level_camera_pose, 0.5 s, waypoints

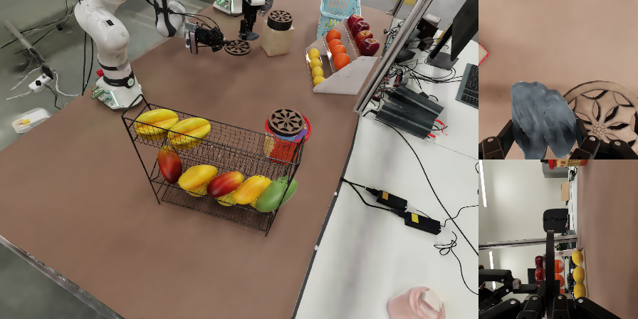R -11 729 1233, 91 2 -41, -1 100 1, 10. L 85 696 1267, 0 100 0, -41 0 -91, 75. Camera 871, 5 81 58, 100 -6 0
R497682558591502459499600501010 L521674567500600500459500409075

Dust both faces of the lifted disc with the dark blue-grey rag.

R497682559591500459500600500000 L521674567500600500459500409035
